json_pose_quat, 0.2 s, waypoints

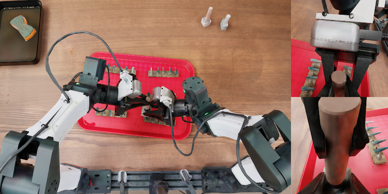R 222 20 81, 10 91 -40, 97 -18 -17, 28. L 235 30 142, -7 -92 -37, -98 0 20, 13. Camera 20 34 891, 29 -1 -96, -3 -100 0
{"right": {"position": [0.222, 0.020, 0.081], "rotation": [0.404, -0.671, -0.498, -0.372], "gripper": 0.028}, "left": {"position": [0.235, 0.030, 0.142], "rotation": [0.450, 0.625, -0.545, 0.332], "gripper": 0.013}}

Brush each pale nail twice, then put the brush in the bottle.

{"right": {"gripper": 0.000}, "left": {"position": [0.234, 0.030, 0.151], "rotation": [0.442, 0.617, -0.552, 0.346], "gripper": 0.000}}
